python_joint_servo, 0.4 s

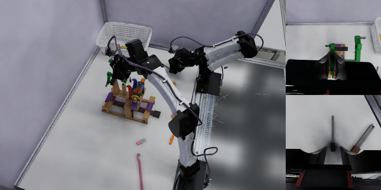R joints 9 44 11 -17 28 28, 206 -335 24, 65 -36 -67, -49 -87 0, 45. L joints -40 111 126 -52 -31 -21, 434 50 326, 86 -3 -51, -3 -100 0, 12. Camera 126 621 1074, 16 -55 -82, -96 -28 -1
right.servo_j([0.163, 0.766, 0.190, -0.290, 0.482, 0.494])
right.gripper.move(0.045)
left.servo_j([-0.693, 1.938, 2.203, -0.909, -0.549, -0.363])
left.gripper.move(0.012)

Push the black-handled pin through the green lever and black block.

right.servo_j([0.158, 0.748, 0.163, -0.272, 0.464, 0.480])
right.gripper.move(0.041)
left.gripper.move(0.000)
